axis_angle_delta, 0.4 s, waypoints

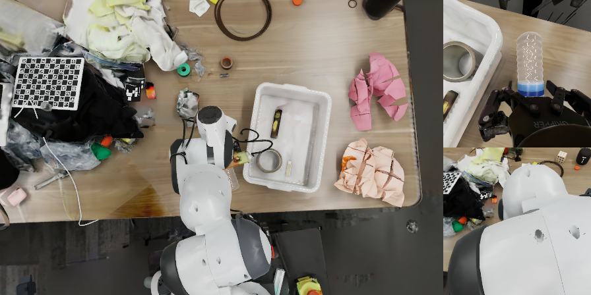R 484 56 24, -33 -8 -94, -23 97 0, 87. Camera 404 61 1352, 10 -1 -100, -9 -100 0

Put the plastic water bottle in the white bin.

position: -0.2 0.0 0.1; rotation: 0.38 0.73 -0.56 0.1
